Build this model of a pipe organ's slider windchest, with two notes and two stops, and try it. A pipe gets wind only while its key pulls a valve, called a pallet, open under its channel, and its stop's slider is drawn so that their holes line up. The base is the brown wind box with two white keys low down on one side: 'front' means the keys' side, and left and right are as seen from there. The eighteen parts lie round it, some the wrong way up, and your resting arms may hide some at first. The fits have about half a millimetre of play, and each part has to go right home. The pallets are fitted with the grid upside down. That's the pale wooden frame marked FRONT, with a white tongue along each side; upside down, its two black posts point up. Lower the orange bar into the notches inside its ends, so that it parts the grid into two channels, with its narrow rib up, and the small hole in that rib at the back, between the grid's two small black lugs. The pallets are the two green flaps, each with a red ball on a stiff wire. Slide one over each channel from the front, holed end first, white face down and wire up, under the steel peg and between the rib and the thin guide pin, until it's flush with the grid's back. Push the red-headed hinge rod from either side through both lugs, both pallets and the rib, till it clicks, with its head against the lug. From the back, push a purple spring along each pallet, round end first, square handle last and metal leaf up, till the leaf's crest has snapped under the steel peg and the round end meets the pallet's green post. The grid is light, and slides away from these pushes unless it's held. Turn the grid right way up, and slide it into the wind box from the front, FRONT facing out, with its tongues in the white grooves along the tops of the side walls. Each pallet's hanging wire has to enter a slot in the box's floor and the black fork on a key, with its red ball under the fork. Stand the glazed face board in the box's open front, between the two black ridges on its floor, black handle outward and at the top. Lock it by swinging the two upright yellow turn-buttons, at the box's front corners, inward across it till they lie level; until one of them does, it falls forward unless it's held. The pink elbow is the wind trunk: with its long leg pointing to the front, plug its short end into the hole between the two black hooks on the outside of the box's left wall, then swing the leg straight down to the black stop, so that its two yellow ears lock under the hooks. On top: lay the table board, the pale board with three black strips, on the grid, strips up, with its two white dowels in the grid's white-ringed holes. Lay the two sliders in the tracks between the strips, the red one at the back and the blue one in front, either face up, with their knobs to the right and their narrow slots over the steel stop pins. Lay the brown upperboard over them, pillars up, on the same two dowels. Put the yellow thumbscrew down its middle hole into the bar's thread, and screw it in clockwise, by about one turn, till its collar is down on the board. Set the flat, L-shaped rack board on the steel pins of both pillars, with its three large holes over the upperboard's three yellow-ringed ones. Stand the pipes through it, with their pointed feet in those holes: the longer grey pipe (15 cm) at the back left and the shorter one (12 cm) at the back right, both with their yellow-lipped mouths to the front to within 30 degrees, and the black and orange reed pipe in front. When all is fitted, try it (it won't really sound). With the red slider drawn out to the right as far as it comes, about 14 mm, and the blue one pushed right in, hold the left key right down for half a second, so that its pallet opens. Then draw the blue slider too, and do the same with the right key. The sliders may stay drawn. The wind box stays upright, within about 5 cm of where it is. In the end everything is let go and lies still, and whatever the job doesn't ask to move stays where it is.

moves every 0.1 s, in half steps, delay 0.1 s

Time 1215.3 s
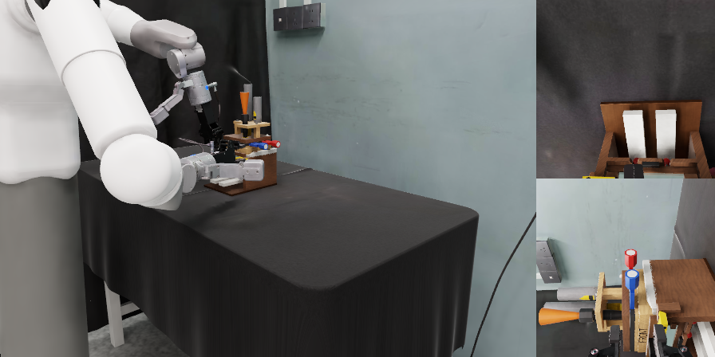C515 R482558524549500587500600499029e455533391 L466564546526597504439513578008e383471579

L500500500500500500534
L500500500500500500515
hold
hold
